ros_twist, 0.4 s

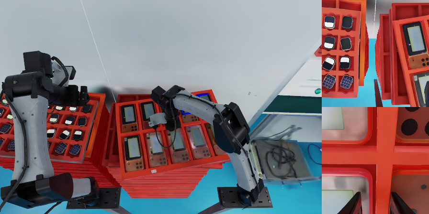R 302 -14 57, -1 -2 -100, 98 20 -2, 29. L 285 350 314, 49 -2 -87, -2 -100 2, 98. Camera -120 39 873, 55 -1 -84, -1 -100 0

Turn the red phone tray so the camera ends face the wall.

right_twist: {linear: {x: -0.001, y: 0.005, z: 0.017}, angular: {x: 0.01, y: -0.02, z: 0.02}}
right_gripper: {position: 0.013}
left_twist: {linear: {x: 0.000, y: 0.000, z: 0.000}, angular: {x: 0.00, y: 0.00, z: 0.00}}
left_gripper: {position: 0.098}
